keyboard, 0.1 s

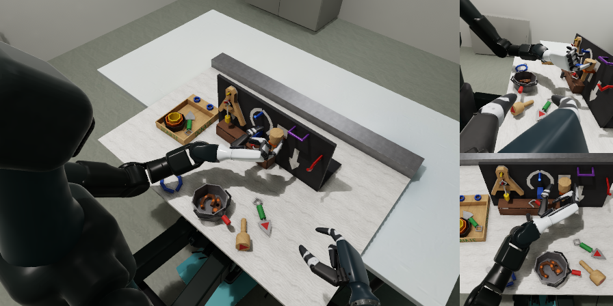R 184 685 311, -64 27 72, 72 -13 68, 49, tips -5 57 202, 1 120 199, -12 80 139, -35 88 135, -57 99 133. L 131 733 673, 66 -26 70, 73 0 -69, 68, tips -18 62 174, -8 180 172, 5 111 123, 28 117 119, 51 127 115. Camera 942, 0 77 63, 100 0 0

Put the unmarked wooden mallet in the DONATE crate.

R> z5 L> x1
